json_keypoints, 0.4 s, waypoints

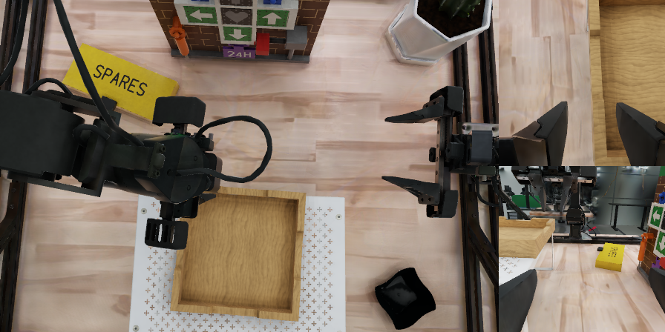R -6 -218 193, 5 100 -1, 100 -5 6, 80. L -65 44 214, -4 -52 -85, -100 7 1, 32. Camera -116 -12 742, 14 0 -99, 3 -100 0
{"right": {"points": [-12.9, -337.8, 194.1, -56.1, -215.3, 189.6, 43.4, -220.7, 195.5]}, "left": {"points": [-60.1, 105.7, 316.9, -90.8, 45.3, 214.5, -39.1, 41.8, 214.2]}}

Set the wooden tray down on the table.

{"right": {"points": [-12.9, -337.8, 193.8, -56.1, -215.3, 189.3, 43.4, -220.6, 195.2]}, "left": {"points": [-70.3, 52.3, 330.2, -97.5, 13.2, 217.0, -46.0, 10.5, 217.4]}}
